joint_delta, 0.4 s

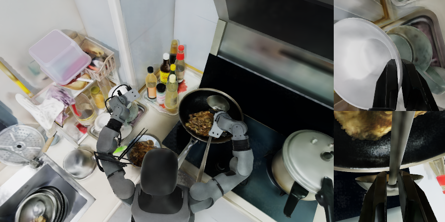R joints -90 -74 36 22 -39 -61 65, 385 -226 217, 68 -1 -74, 21 96 18, 10. L joints -109 55 -68 36 -15 57 -58, 437 219 182, 58 -1 -81, -64 -61 -46, 5. Camera -115 -16 1017, 53 3 -85, 7 -100 1

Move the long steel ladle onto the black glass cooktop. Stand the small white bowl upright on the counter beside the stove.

R500500497500500501498490 L498500500500501498501495
